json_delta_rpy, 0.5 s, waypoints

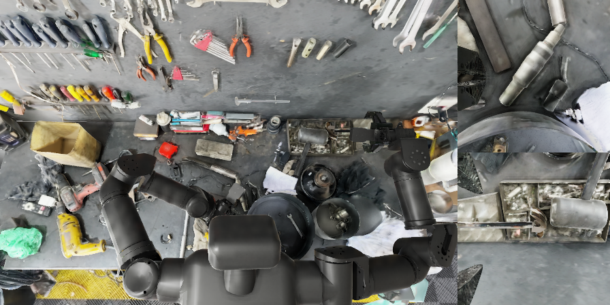R 543 -509 216, 48 0 -88, 88 0 48, 95. L 241 10 21, 19 -25 -95, -61 -79 8, 4. Camera 55 19 1273, 34 1 -94, 1 -100 -1

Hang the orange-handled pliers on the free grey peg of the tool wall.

{"right": {"position": {"x": 0.0, "y": -0.1, "z": 0.2}}, "left": {"position": {"x": -32.0, "y": 14.8, "z": -1.1}, "rotation": {"roll": -0.1, "pitch": 0.3, "yaw": -0.1}, "grip": 0.03}}
